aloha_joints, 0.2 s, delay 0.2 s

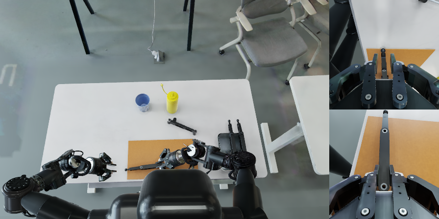R joints 52 -5 -4 59 39 -5 -30, 266 39 35, -9 67 -74, 99 14 0, 20. L joints -44 61 0 -92 -31 -1 32, 243 263 77, 7 -49 -87, 100 8 3, 27. Camera 34 -2 1272, 41 1 -91, 0 -100 -1
[-0.766, 1.058, 0.001, -1.609, -0.547, -0.012, 0.559, 0.31, 0.900, -0.085, -0.075, 1.030, 0.683, -0.095, -0.525, 0.23]

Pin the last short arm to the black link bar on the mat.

[-0.818, 1.245, 0.130, -1.862, 0.161, 0.035, 0.364, 0.32, 0.900, -0.085, -0.075, 1.030, 0.683, -0.095, -0.525, 0.09]
